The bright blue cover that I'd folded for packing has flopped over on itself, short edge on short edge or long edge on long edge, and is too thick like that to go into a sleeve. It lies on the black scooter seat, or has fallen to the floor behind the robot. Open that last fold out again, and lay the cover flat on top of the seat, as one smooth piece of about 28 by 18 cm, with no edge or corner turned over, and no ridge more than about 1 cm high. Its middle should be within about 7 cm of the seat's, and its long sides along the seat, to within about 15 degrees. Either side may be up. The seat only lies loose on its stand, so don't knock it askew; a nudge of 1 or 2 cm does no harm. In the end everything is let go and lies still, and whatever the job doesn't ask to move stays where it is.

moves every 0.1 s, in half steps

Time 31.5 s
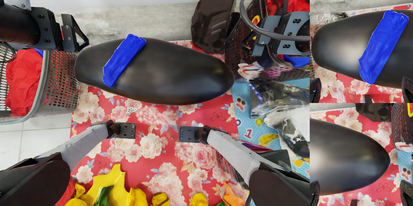C583 R569564297502589546600500497098 L440564301504589546600498494098

L509526516501510496460
L517552533502518490460
L531592558503534482460
L543610580508546475477
L550618600513554472487
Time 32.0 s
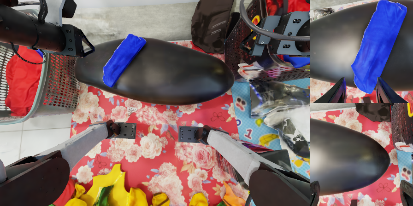C583 R569564297502589546600500497098 L444581306517591539598489481038

L550620608517556470500
L549606606521556471500
L548594598525552472500
L541566580525544474500
L534546563522536477500
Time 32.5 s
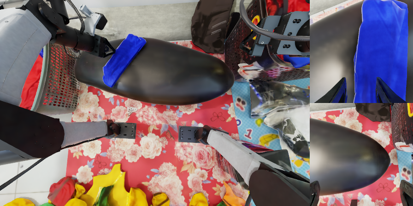C583 R569564297502589546600500497098 L451605322541585533586476455037

L524518539517524485500
L519502521512516488500
L512494510510510490500
L511496504506508491500
L510498502503506492500
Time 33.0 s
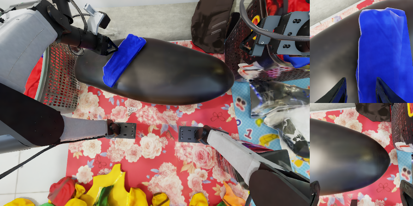C583 R569564297502589546600500497098 L453606326545582535582477448037

L508498499501506492500
L508500499501504492500
L504502499
hold
L500504498
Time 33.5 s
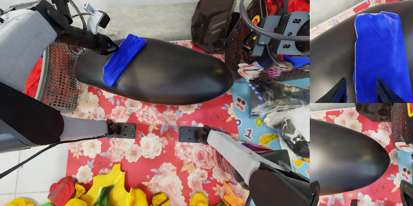C583 R569564297502589546600500497098 L454605326549580535580475446037

L500504498
L500504498
hold
hold
hold
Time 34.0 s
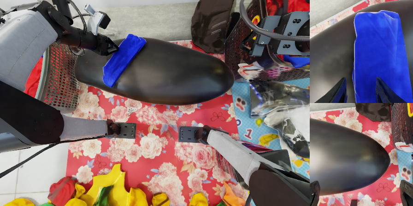C583 R569564297502589546600500497098 L454606326549580535580474446037

hold
L496504497500498502500
L493508495500496502500
L491508492500494502500
L491508494500494502500
L490506496502492502500
L490506496502492502500
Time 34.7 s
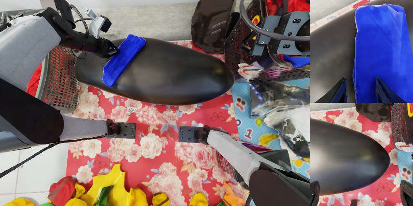C583 R569564297502589546600500497098 L454609325549580535580473447037

L490508496502494502500
L490506496502494502500
L491510494501494504500
L491514494499494504500
L500500500500500500500
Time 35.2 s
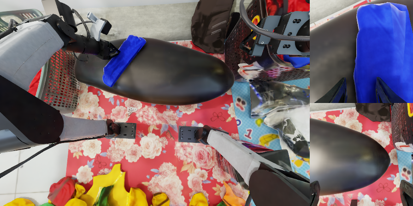C583 R569564297502589546600500497098 L454611325551578536580472448037

L500500500
hold
hold
L500500500500500502464
L500500500500500502464
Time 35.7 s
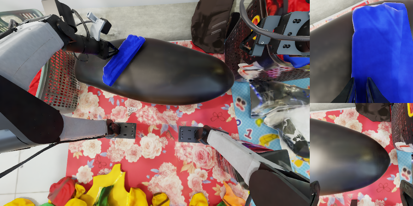C583 R569564297502589546600500497098 L454611325552577537580471447012

L494504499499498504485
L494504497497498504493
L496504497497498504493
L496504497497498504493
L496504497
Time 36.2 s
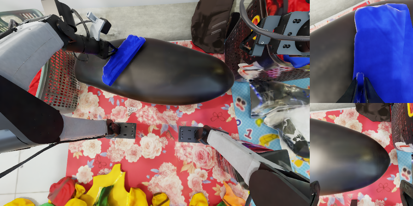C583 R569564297502589546600500497098 L454611326551577537580472447009

L496502497
L498502498
hold
hold
hold
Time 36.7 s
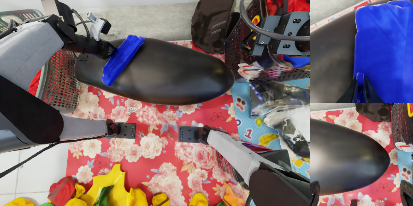C583 R569564297502589546600500497098 L453611326550578537581473448009

hold
hold
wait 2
L507478493501504506493
L514456490504506513493
L531422485510512522493
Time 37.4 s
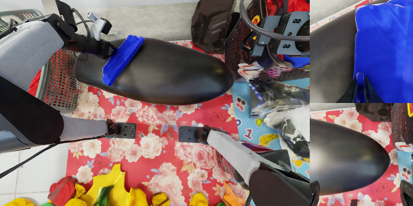C583 R569564297502589546600500497098 L454611325548580536581475447009

L548388480516518527493
L570374482524536524493
L578376485529550521493
L588394487529560519493
L594404486527566519493
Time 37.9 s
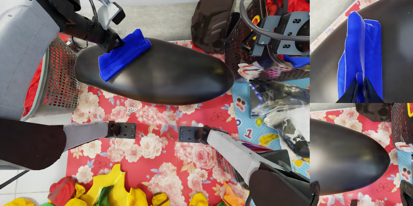C583 R569564297502589546600500497098 L467593322543584533568494427009

L596412494530570515493
L595422502531572511493
L589444511525572506493
L589458515524574504493
L592458518524578500493
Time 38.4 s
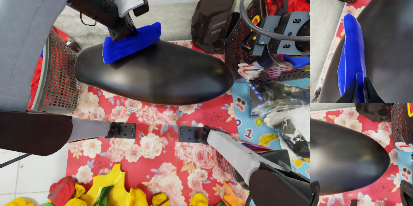C583 R569564297502589546600500497098 L483583325548584526533511406009

L599452515525580494493
L600450511524578492493
L594452506520574489493
L577460499516562491493
L562466492512550490493
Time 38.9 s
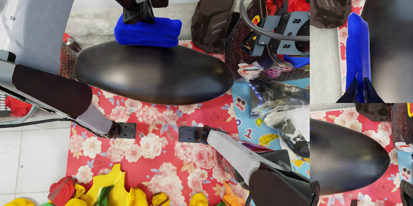C583 R569564297502589546600500497098 L498578331554582516494523403009

L543474485506534489493
L531476483504524489493
L525478486502516488493
L524478490502514488493
L526476492502512486493
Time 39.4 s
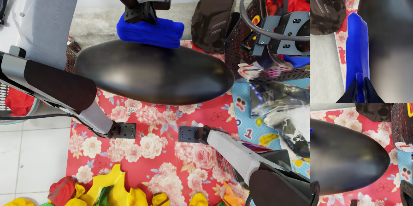C583 R569564297502589546600500497098 L500578330555583512486524404009

L525478494502510486493
L523482494502508488493
L517488495501506492493
L510492500501504494493
L504496501
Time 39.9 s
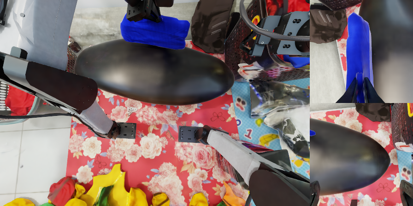C583 R569564297502589546600500497098 L503575329560579510483526405009

hold
hold
L498502502
L498502502
L496502501
hold
hold
L496502501
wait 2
L495516479513500498493
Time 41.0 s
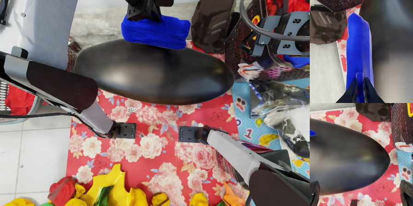C583 R569564297502589546600500497098 L503576328560579510482525405009

L491532458525500496493
L484546428548500492493
L486524427578498485493
L491518434594498482493
L496518451601498479493
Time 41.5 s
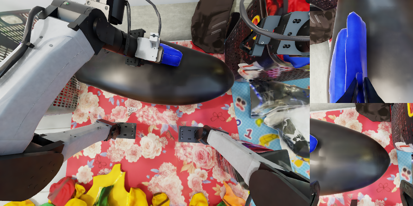C583 R569564297502589546600500497098 L497594304562575521481541411009

L498528465589496481493
L498536467574494482493
L498532473564494485493
L497528473558492484493
L498514486547492486493
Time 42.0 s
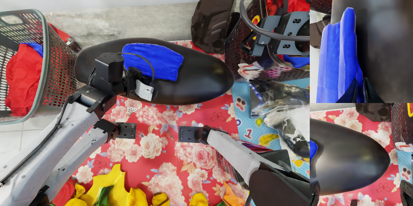C583 R569564297502589546600500497098 L495609290567561543483569429009

L498508489537492488493
L498498502524492492493
L499494508517492493493
L498492510513492494493
L498490510511492496493
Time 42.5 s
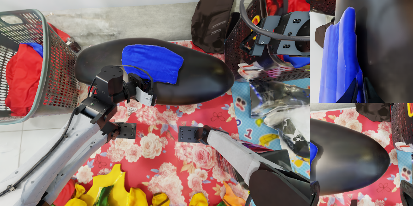C583 R569564297502589546600500497098 L495610288569555548485575435009

L498490510511492496493
L498490510511492496493
L496490510509494495493
L496490510507494497493
L496490510504496499493
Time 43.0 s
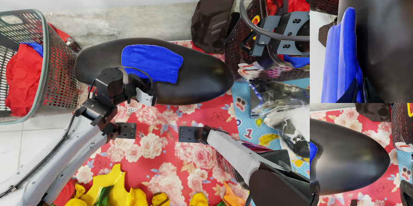C583 R569564297502589546600500497098 L495610289568552551488577437009

L497494508
L499496504
L499496504
hold
hold
hold
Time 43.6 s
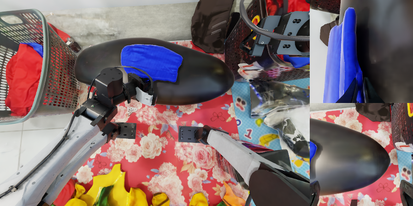C583 R569564297502589546600500497098 L495609289568552552488578438009

L502498500502500500533
L502498500502500500533
L500498500500500498523
hold
hold
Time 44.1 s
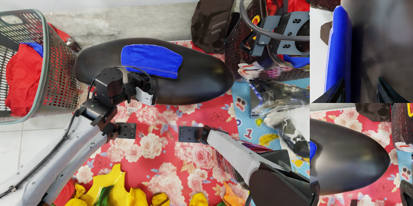C583 R569564297502589546600500497098 L495609290567552553489578438040

L505498497
L494486489498500498500
L483476483496498497500
L471442479489484494500
L465420478475472492500
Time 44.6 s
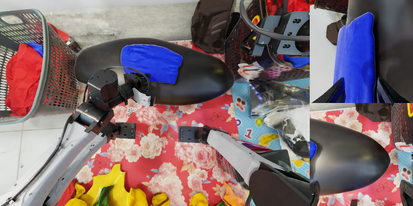C583 R569564297502589546600500497098 L493602288568548556494580440040

L463390490464456488500
L462380499454442484500
L460414507444432484500
L457448515438426483500
L453490528432420484500
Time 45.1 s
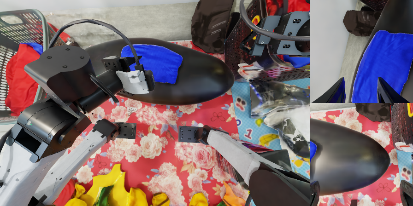C583 R569564297502589546600500497098 L489575291556548568528566430040

L452504534434418485500
L455502535442422484500
L458494531450426483500
L464496522462440487500
L467500515467452492500
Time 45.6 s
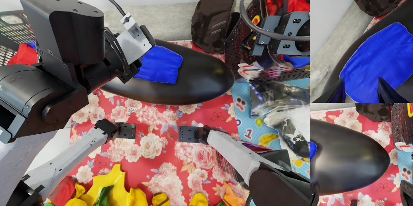C583 R569564297502589546600500497098 L485573299534564568563538432040

L473504502478468498500
L478504498486480502500
L483508495489488504500
L485506495493492507500
L488504498495494507500
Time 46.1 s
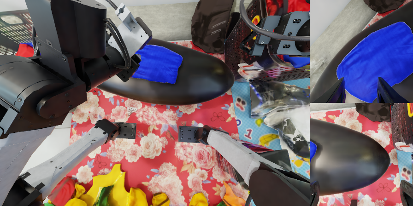C583 R569564297502589546600500497098 L483574299530568567570532437040

L488502498495496507500
L490502498495498505500
L494502499
L496504497
hold
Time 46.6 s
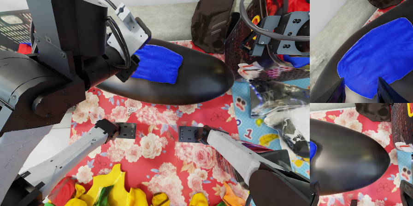C583 R569564297502589546600500497098 L482574299527570566570532437040

hold
hold
hold
hold
hold
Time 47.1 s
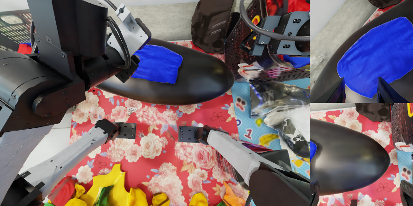C583 R569564297502589546600500497098 L482574298527570566570532437040

hold
hold
hold
hold
hold
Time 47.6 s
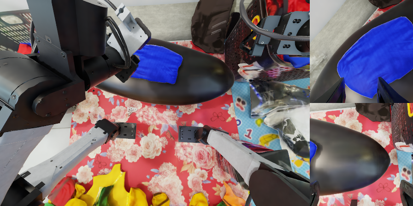C583 R569564297502589546600500497098 L482574299527570566570532437040

hold
hold
hold
hold
hold
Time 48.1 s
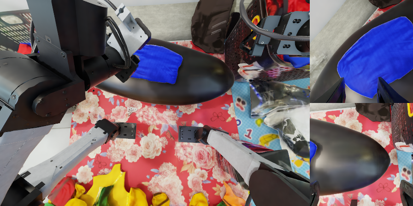C583 R569564297502589546600500497098 L482574299527570566570532437040

done
